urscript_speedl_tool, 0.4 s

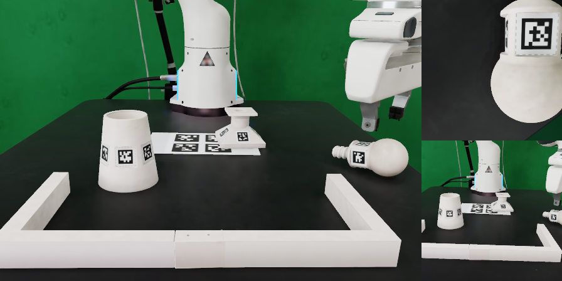R 255 133 558, 0 100 1, 70 -1 71, 80. Camera 231, 1 30 95, 100 -2 0

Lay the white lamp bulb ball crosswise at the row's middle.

speedl(in_tool([-0.009, 0.036, 0.005, 0.01, -0.01, 0.02]), a=5)
rq_move(0)
